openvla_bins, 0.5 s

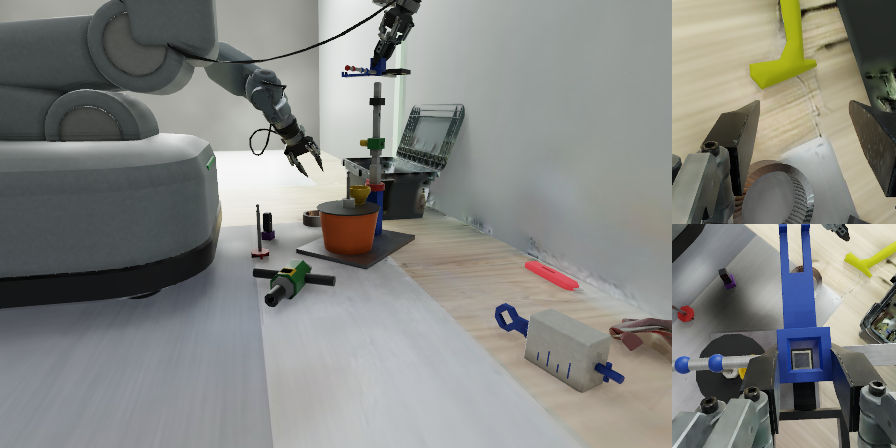R 98 -377 959, -42 76 50, 55 -23 80, 28. L -67 -160 1258, 41 66 63, 91 -33 -25, 51. Camera 331, 0 -96 -27

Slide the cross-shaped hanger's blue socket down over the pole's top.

128 128 127 128 128 128 0 165 168 167 174 90 153 130
